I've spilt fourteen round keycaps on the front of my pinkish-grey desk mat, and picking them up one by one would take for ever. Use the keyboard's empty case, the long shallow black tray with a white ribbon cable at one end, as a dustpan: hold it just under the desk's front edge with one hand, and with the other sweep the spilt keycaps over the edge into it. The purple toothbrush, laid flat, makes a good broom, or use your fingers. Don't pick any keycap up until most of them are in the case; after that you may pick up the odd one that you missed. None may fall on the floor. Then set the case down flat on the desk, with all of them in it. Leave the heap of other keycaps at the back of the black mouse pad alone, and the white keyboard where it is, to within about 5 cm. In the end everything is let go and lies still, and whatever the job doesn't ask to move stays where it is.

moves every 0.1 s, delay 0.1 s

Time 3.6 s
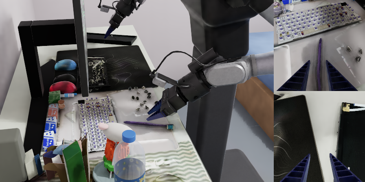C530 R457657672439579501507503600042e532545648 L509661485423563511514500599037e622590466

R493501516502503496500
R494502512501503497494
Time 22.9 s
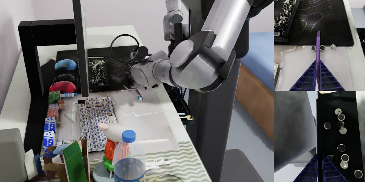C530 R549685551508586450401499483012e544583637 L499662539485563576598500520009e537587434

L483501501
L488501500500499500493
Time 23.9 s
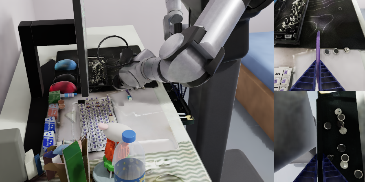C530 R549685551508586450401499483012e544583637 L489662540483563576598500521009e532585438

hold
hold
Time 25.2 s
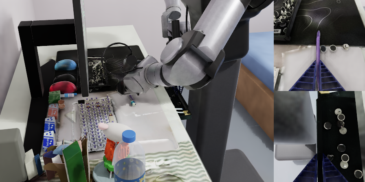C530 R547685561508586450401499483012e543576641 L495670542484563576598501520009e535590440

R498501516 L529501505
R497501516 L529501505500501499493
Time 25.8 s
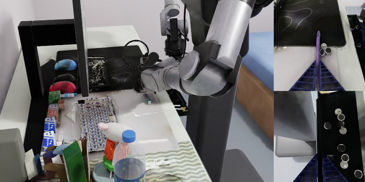C530 R547685566508586450401499483012e542573643 L511670545484563576598501519009e548596438

L528501504
L527501504
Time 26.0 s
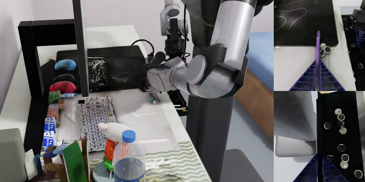C530 R547685566508586450401499483012e542573643 L516670546484563576598501519009e553598438

L522501504
L518501503
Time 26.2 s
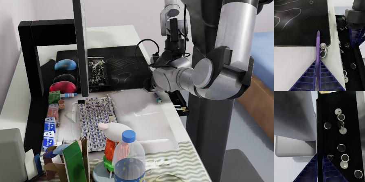C530 R547685566508586450401499483012e542573643 L521670547485563576598501519009e556600438

L515501502500501499492
L515500502
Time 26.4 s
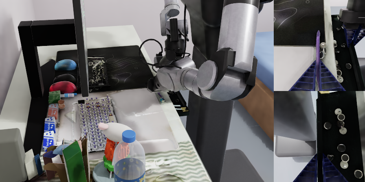C530 R547685566508586450401499483012e542573643 L524670547485563576598500519009e559600438

L515500502
L516500502
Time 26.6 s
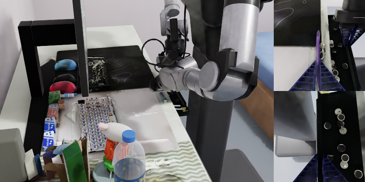C530 R547685566508586450401499483012e542573643 L526670548486563577598500518009e561601438

L515500503
L515500503
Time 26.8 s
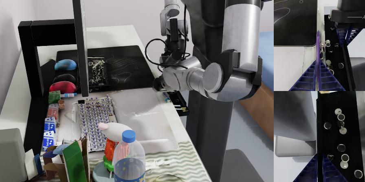C530 R547685566508586450401499483012e542573643 L529670548486563576598500518009e563601439

L515500503
L514500503
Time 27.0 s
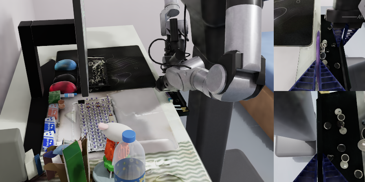C530 R547685566508586450401499483012e542573643 L532670549486563576598500518009e566602439

L504493497500498499493
L495487492500497499493
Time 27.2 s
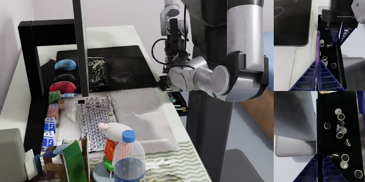C530 R547685566508586450401499483012e542573643 L534670549486563576598499519009e568602438

L490485479500496501493
L493486470500495500493
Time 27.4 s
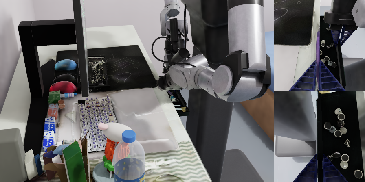C530 R547685566508586450401499483012e542573643 L532667545483563576598500521009e569600435

L496489472500495500493
L496488473500495500493e516485481
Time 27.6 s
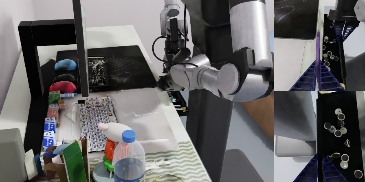C530 R547685566508586450401499483012e542573643 L531665539481563575597500525009e571597431

L497489471500495500493
L497490472500495500493
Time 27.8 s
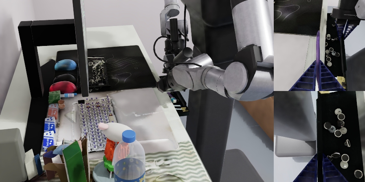C530 R547685566508586450401499483012e542573643 L530662532478563574596500528009e574593427

L499494484501497500493
L499494487501498500493
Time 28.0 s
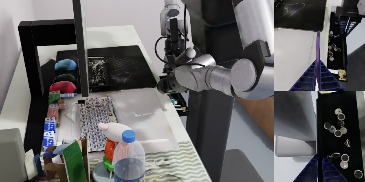C530 R547685566508586450401499483012e542573643 L529661529476563574595500531009e575590424

L499494486500498500493
L498495486500497500493
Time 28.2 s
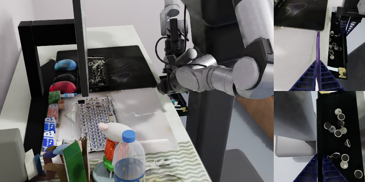C530 R547685566508586450401499483012e542573643 L529660526475563573595500532009e576588422

L499495489
L500497490
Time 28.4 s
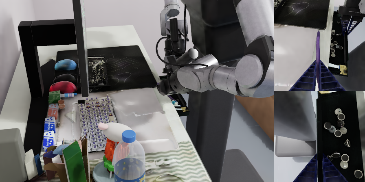C530 R547685566508586450401499483012e542573643 L529659523474563573594500534009e577586421

L499497493500499500493
L498497494
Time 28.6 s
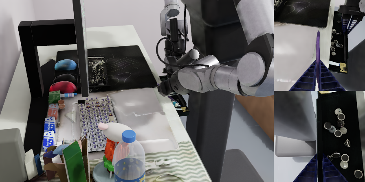C530 R547685566508586450401499483012e542573643 L529659522474563573594499534009e577585420

L499497495500499500493
L499497495
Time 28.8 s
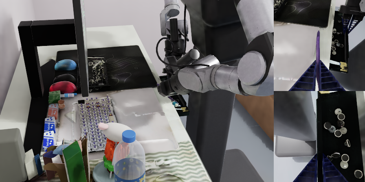C530 R547685566508586450401499483012e542573643 L529659521473563573594499535009e577584419

L500497495500499500493
L500498495
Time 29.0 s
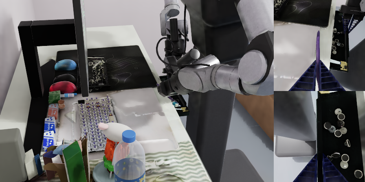C530 R547685566508586450401499483012e542573643 L528658520473563573594500535009e577584418

L500498497
hold
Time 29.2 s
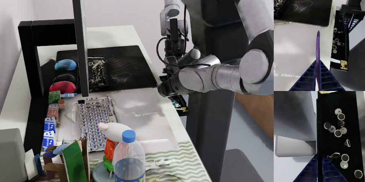C530 R547685566508586450401499483012e542573643 L529658519473563572594499535009e578583418

hold
hold
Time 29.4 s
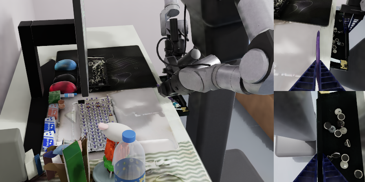C530 R547685566508586450401499483012e542572643 L529658519473563573594499535009e579583418

R497500515 L495499492500492501493
R494500529 L491501485500486501493
R495502530 L496502489501488499493
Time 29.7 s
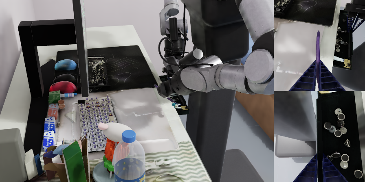C530 R546685571508586450401499483012e541570644 L527658516465563569590501544009e583583419

R495501527 L493501488501488499493
R495499531 L490500484500486500493
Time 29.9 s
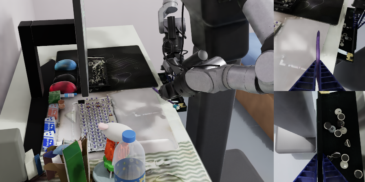C530 R545685575508586449401499483012e540566646 L525659513460563567586500552009e590583421

R494501530 L494501487500489500493
R496501528 L494502487500488500493
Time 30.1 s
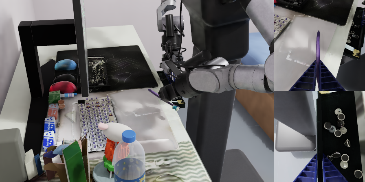C530 R544685582508586450401499483012e539563646 L523659510454563563581500559009e595584423

R494500532 L491502484500485500493
R495502530 L495501488500489499492
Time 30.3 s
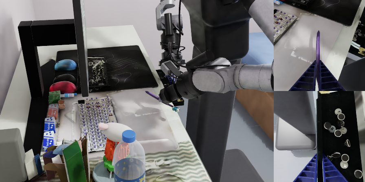C530 R543685588508586449401499483012e537561647 L521659507448563558574500567009e600584426

R500501529 L494502486500488499492
R505500532 L489502481500484500492
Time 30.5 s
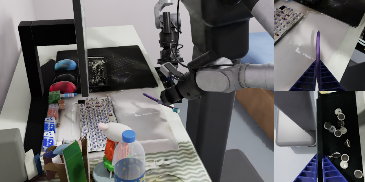C530 R542685592508586449401499483012e536559647 L520659505444563554569500572009e605585430

R504501528 L495502487500489500493
R515501515 L495503486500488500492
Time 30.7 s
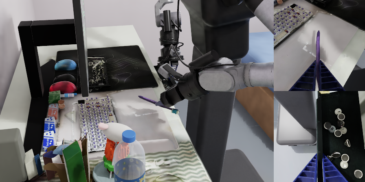C530 R544685599508587451401499483012e537557648 L518659502439563548562500578009e610585435

R526500508 L491503481500484500493
R536499513 L490504478500481499492
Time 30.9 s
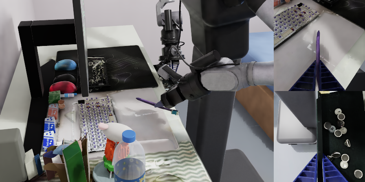C530 R548685600508586450402499482012e540557649 L516659498433562541553500585009e614586440

R535498512 L490504477500481499492
R524486508 L491504477500481499492
